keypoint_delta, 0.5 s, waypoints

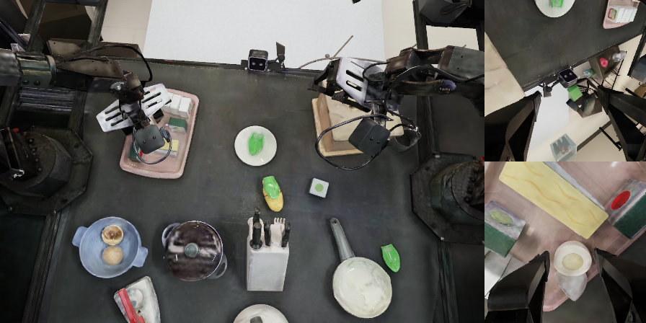R -208 720 301, 3 100 -1, -86 2 -51, 43. L 164 548 299, -51 82 28, -84 -54 5, 58. Camera 748, 2 96 29, 100 -2 0

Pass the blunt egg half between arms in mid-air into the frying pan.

R499509497467502484518499515 L471562458440361487373429495
